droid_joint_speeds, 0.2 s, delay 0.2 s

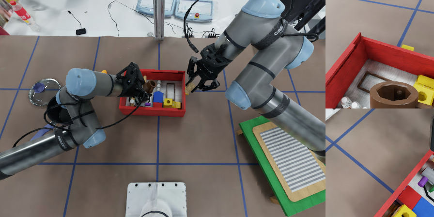R joints 51 -55 104 -89 145 -68, 476 -138 274, -18 39 -90, 79 61 11, 30. L joints -35 -123 -93 -136 -104 -11, 512 42 177, 33 -55 -77, -91 -41 -10, 54. Camera 188 -20 788, 36 -1 -93, 0 -100 1

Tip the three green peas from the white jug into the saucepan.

[0.00, 0.00, 0.00, 0.00, 0.00, 0.00, 1.00, -0.34, 0.38, -0.39, 0.48, -0.34, 0.17, 0.83]
